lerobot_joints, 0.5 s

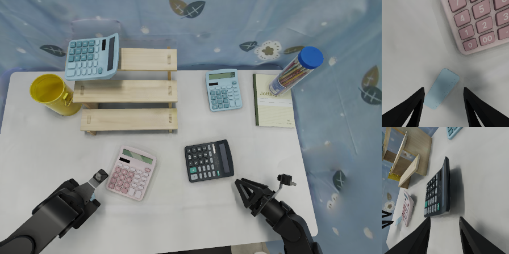R joints 26 19 -5 -98 -68 16 35, 275 -230 57, 72 54 -44, 4 -66 -75, 39. L joints 20 -49 -66 112 29 15 -77, 284 230 56, 19 11 -98, -72 -66 -21, 54. Camera 296 -26 663, 26 -10 -96, -9 -99 8
{"right_j1.pos": 26.0, "right_j2.pos": 19.2, "right_j3.pos": -5.3, "right_j4.pos": -98.4, "right_j5.pos": -67.7, "right_j6.pos": 16.2, "right_j7.pos": 35.3, "right_grip.pos": 39, "left_j1.pos": 20.3, "left_j2.pos": -49.0, "left_j3.pos": -65.9, "left_j4.pos": 112.4, "left_j5.pos": 29.2, "left_j6.pos": 15.2, "left_j7.pos": -76.5, "left_grip.pos": 54}

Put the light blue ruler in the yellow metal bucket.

{"right_j1.pos": 26.0, "right_j2.pos": 19.2, "right_j3.pos": -5.3, "right_j4.pos": -98.4, "right_j5.pos": -67.7, "right_j6.pos": 16.2, "right_j7.pos": 35.3, "right_grip.pos": 40, "left_j1.pos": 30.7, "left_j2.pos": -50.3, "left_j3.pos": -74.8, "left_j4.pos": 108.6, "left_j5.pos": 33.5, "left_j6.pos": -3.8, "left_j7.pos": -78.2, "left_grip.pos": 64}
